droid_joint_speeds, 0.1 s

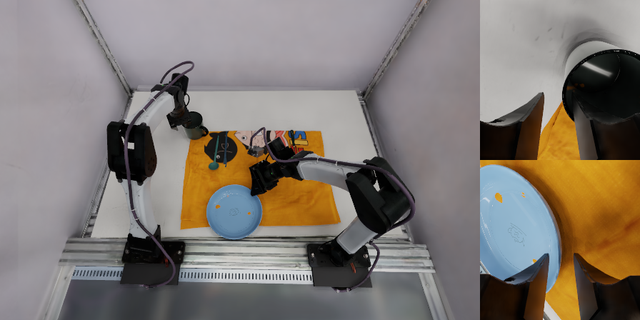R joints 37 97 51 -16 -30 7, 218 -31 41, 3 64 -76, 62 -61 -49, 30. L joints -8 122 103 -48 -16 -31, 476 270 86, 39 23 -89, 44 -90 -4, 33. Camera -111 16 850, 49 1 -87, 2 -100 0

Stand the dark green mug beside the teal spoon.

[0.01, 0.03, -0.05, 0.11, 0.00, 0.05, 0.66, 0.00, 0.01, 0.04, -0.03, 0.02, 0.01, 0.62]
